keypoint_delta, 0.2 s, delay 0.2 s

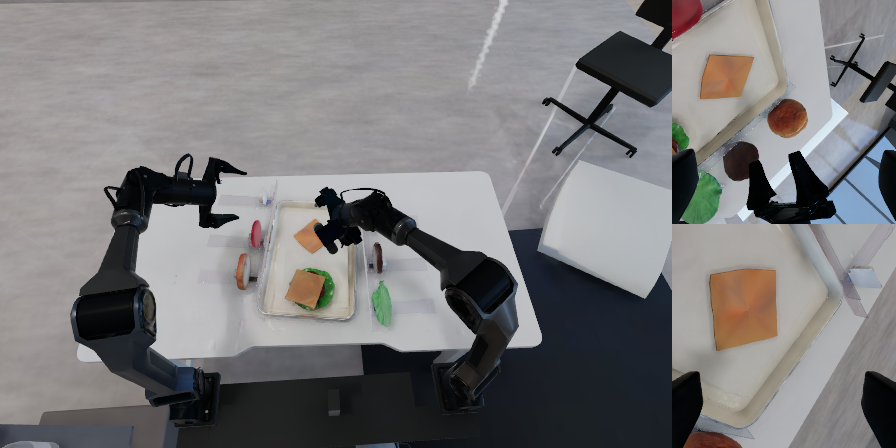R -8 793 505, -39 82 43, -55 -58 60, 87. L -225 703 513, 64 65 41, 21 -66 72, 99. Camera 959, 1 85 53, 100 -1 0

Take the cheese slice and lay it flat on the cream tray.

done
